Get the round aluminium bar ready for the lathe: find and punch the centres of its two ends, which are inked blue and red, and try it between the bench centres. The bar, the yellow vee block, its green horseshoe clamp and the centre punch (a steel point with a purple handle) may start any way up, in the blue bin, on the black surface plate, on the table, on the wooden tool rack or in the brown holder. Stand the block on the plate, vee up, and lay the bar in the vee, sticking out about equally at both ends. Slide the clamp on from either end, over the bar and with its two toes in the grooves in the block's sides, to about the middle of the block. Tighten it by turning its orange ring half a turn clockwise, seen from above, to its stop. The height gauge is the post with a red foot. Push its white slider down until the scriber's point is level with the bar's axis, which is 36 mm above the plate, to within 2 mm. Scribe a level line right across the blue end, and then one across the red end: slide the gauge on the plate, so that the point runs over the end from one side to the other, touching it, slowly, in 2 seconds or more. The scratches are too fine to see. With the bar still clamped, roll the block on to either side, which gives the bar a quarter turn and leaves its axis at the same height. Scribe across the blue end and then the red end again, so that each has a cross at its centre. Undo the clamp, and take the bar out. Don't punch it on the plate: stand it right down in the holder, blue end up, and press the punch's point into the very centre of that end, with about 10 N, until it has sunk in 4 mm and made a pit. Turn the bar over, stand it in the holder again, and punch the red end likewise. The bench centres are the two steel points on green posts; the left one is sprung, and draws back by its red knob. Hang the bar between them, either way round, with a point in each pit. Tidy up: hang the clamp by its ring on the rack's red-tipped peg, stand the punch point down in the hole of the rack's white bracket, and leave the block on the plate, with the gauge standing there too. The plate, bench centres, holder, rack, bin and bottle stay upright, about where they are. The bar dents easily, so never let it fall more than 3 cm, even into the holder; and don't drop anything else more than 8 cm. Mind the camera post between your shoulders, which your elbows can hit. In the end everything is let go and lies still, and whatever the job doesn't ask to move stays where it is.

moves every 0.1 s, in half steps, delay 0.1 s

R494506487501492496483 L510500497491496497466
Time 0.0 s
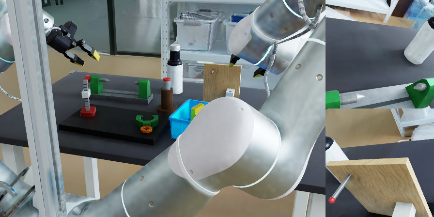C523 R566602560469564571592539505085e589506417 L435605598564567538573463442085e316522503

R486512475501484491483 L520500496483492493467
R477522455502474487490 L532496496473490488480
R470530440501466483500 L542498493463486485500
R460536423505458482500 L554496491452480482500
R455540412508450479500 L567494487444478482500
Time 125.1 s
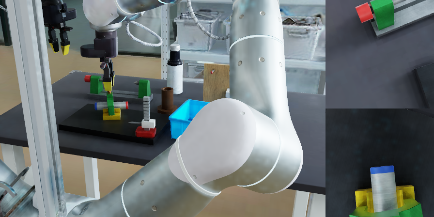C523 R456615554499600500505500600036e538516462 L411594585504600507577501436043e331498485

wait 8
R500504500
R506504500
R513504500
R523504501
R532504502
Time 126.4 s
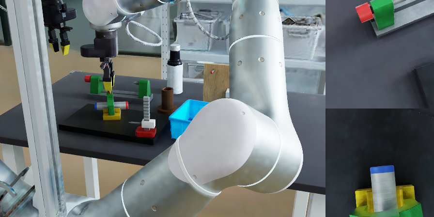C523 R457615554499600500505500600036e538516462 L411594585504600507577501436043e331498485

R540504502
R544504500
R551504502
R558504502
R564504502
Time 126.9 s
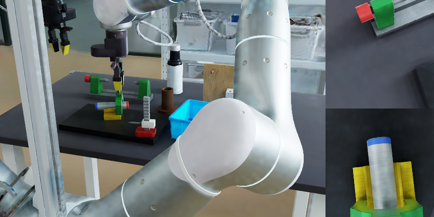C523 R465615555499600500504500600036e544516461 L411594585504600507577501436043e331498485

R566504502
R552492500
R538478500
R559464506503534501490
R584458513503570501490
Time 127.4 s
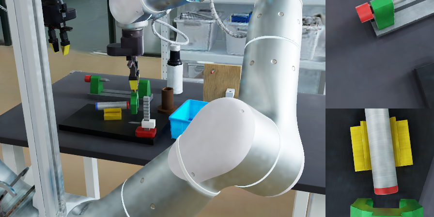C523 R478613555500600499510501599036e551514457 L411594585504600507577501436043e331498485

R610464521502580499490
R616474526502580499490
R616486526502580499490e514476470
R616490526502580499490e507478477
R617492525501580497490
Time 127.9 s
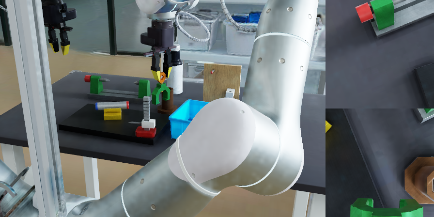C523 R502608560498600500574501567036e557509451 L411594585504600507577501436043e331498485

R616494526501580497490
R614494528502580499490
R616490534502582499490
R603486532502570499490
R590484530502558499490
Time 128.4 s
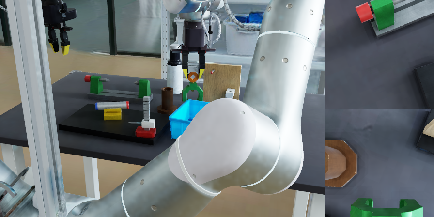C523 R528609565500600500600500500036e558507448 L411594585504600507577501436043e331498485

R564484521502544499490
R550486517504530499490
R527488512504514499490
R511488509
R502488506
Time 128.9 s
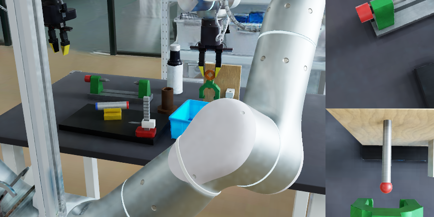C523 R541609567500600500596500471036e559508448 L411594585504600507577501436043e331498485

R500488506
R500488506
R502492506
R501494504
hold
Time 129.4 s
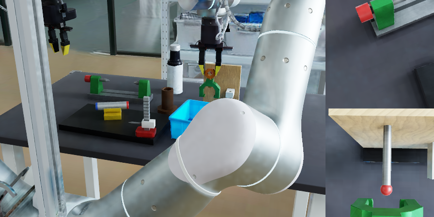C523 R541608568500600501596500471036e559507448 L411594585504600507577501436043e331498485

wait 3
R501502502498500501490
R499504504
R502512514
R504520520
R508520525
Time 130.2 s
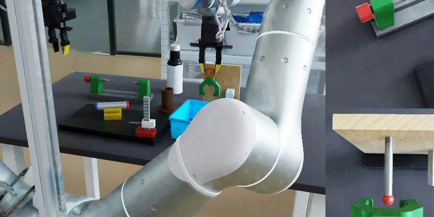C523 R541607571500600501596500471036e558508450 L411594585504600507577501436043e331498485

R508514525
R508510525
R509508527
R507510527
R507510529
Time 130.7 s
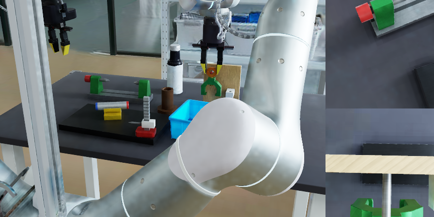C523 R543609577500600501596500471036e556513455 L411594585504600507577501436043e331498485

R506512525
R505514522
R502514512
R501514504
R499510498
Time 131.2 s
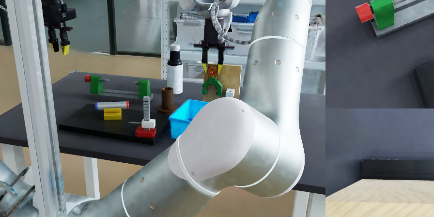C523 R545611582500600501596500471036e554517459 L411594585504600507577501436043e331498485

R499508498
R497506499
R497506499
R499506498
R499506496
R499504498
R499504498
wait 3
R499502498498500501520
R499502498498500501520
R500502500500502500517
hold
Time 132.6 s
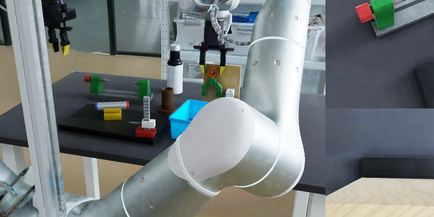C523 R545612582500600500596500471053e554517460 L411594585504600507577501436043e331498485

hold
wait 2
R499482498
R498468494
R497456497
R497450499
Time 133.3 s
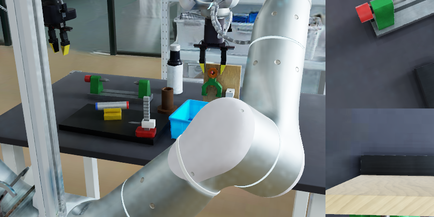C523 R545610581500600499595500470054e555516458 L411594585504600507577501436043e331498485

R497456465505474509473
R499462433509450516473
R505492399511446520485
R508522388511444520500
R509544377510444518500
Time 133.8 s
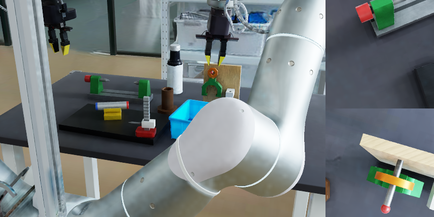C523 R544601570490599507599510505028e567509444 L411594585504600507577501436043e331498485

R507550378512446517500
R507548380516446516500
R509548384518446515500
R508550382517446513500
R507550384519448513500
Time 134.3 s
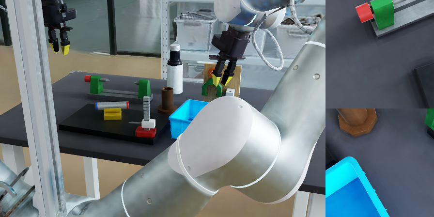C523 R546611545472595513580516557028e589509421 L411594585504600507577501436043e331498485

R505550387523450513500
R505550387525450513500
R506546395520458510500
R505536410517468507500
R502524434515476506500
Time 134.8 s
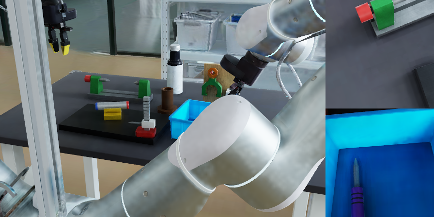C523 R547621522457588517545504589028e601513401 L411594585504600507577501436043e331498485

R500518449510482505500
R499512471503492503500
R498506486
R496502495
R494502496
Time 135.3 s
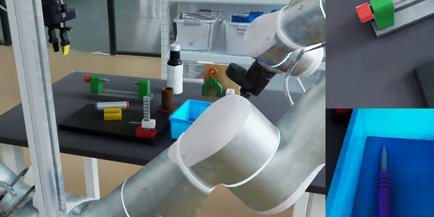C523 R548623515453586518535500593028e603514394 L411594585504600507577501436043e331498485

R496502495
R497502497
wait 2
R492510501
R487516504
R477528506
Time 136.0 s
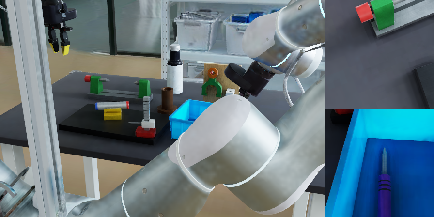C523 R547624515452586519536500593028e603515395 L411594585504600507577501436043e331498485

R471536507
R463552508
R459562509
R463560504
R473552500
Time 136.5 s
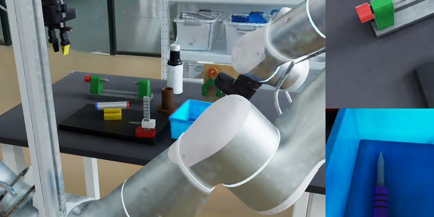C523 R540633518452586519536499593028e602516405 L411594585504600507577501436043e331498485

R482540502
R486534502
R487526500
R491520499
R496512499
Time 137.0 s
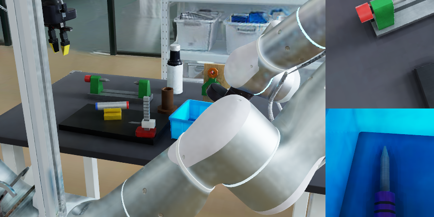C523 R536640519452586518535500593028e601518413 L411594585504600507577501436043e331498485

R498506501
R500502500500498500471
R501502502500498500471
R501500502500500500485
R501500502500500500485
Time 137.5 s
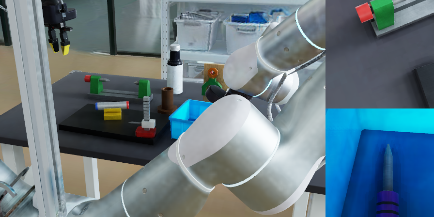C523 R535641519452586518535500594016e601518413 L411594585504600507577501436043e331498485

R501500502500500500485
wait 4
R501482502
R501464502
R509420503502508499490
R516380510504514499490
R533364504508516498490
R545368496508516498490
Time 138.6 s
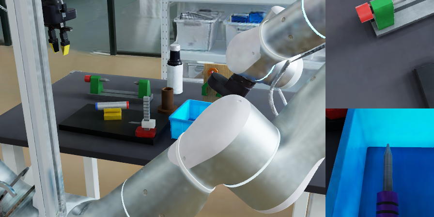C523 R537628517454587517541503591016e601515403 L411594585504600507577501436043e331498485

R568388484506516498490
R584402479506516500490
R601428476506520500490
R615448473506520500490
R619486464504520501490
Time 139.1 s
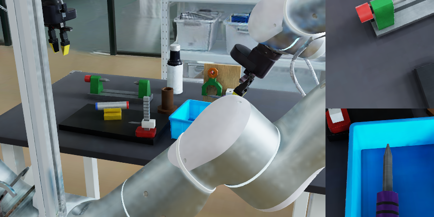C523 R553608510458587524552501586016e601513379 L411594585504600507577501436043e331498485

R619514464504522501490
R605550462502522499490
R588578459498520501490
R563604461497516503490
R550616467497516503490
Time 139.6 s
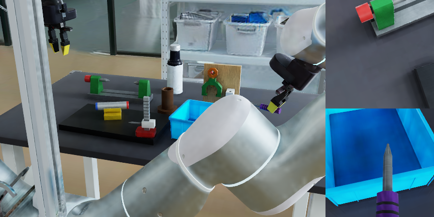C523 R579616504463586535565498576016e601515367 L411594585504600507577501436043e331498485

R528630470495516504490
R510638474495516504490
R496604476492508502490
R489568474490500503490
R496526493
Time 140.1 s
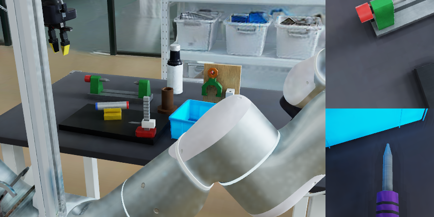C523 R585641500466586538574500568016e605517377 L411594585504600507577501436043e331498485

R497514499
R498508501
hold
hold
hold
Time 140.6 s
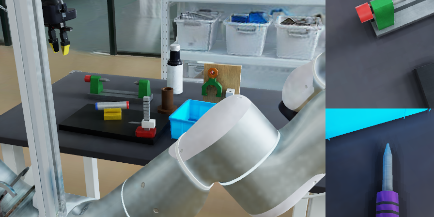C523 R585643500465586537574500568016e605517380 L411594585504600507577501436043e331498485

R500500500500500500517 L508506491501506496508
R500500500500500500517 L513512481501512491508
R504486494500500500513 L519524467500522487505
R511472488 L524532458501528485500
R517458488 L532542443501534479500
R518454490 L539550431505540475500
